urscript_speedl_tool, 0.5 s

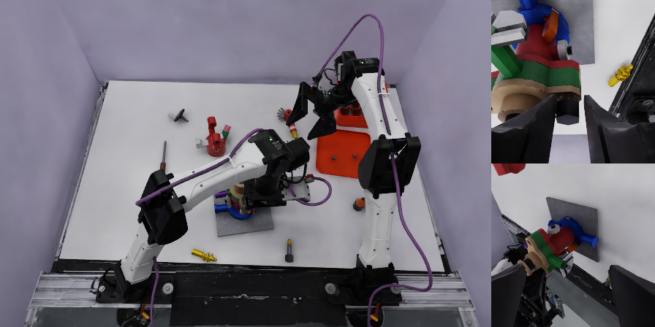R 161 769 576, -66 75 4, 75 66 -6, 81. L 15 811 365, -3 100 -1, 3 -1 -100, 27. Camera 965, 0 86 51, 100 0 0

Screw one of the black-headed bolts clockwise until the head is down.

speedl(in_tool([0.000, 0.000, 0.000, 0.00, 0.00, 0.00]), a=5) # right
rq_move(15) # right
speedl(in_tool([-0.001, 0.001, -0.001, 0.00, 0.00, 0.00]), a=5) # left
rq_move(179) # left
